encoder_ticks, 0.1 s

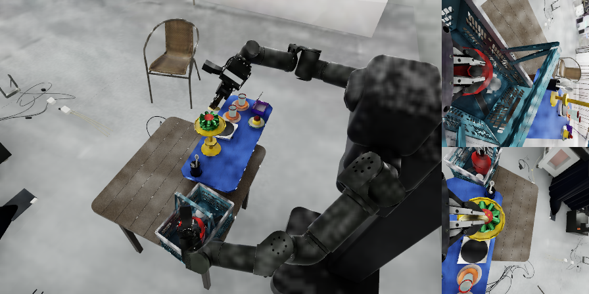R joints -81 -22 59 -59 -126 65 -58, 624 -84 422, 47 21 -86, 20 -97 -12, 11. L joints -41 47 -58 -47 33 -3 -53, 546 352 135, 38 -62 -69, -85 -52 0, 26. Camera 228 750 1192, 26 -60 -75, -92 -39 0
1130,1794,2725,1375,619,2784,1384,11,1578,2584,1382,1512,2423,2013,1444,26

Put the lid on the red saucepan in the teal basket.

1130,1794,2725,1375,619,2784,1384,0,1576,2577,1381,1527,2419,2005,1440,0
